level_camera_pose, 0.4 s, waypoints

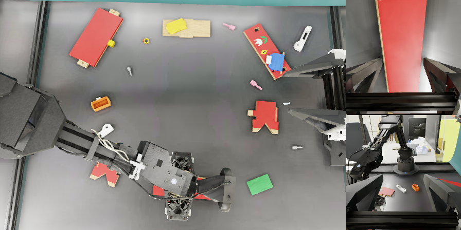R 203 494 166, -99 -11 2, 2 3 100, 61. L 5 796 15, 0 100 0, -8 0 -100, 61. Camera 812, -1 97 25, 100 1 0
R551623292401489502502503600061 L501699254500600500492500400061

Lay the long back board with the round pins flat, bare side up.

L501699254500600500492500400021
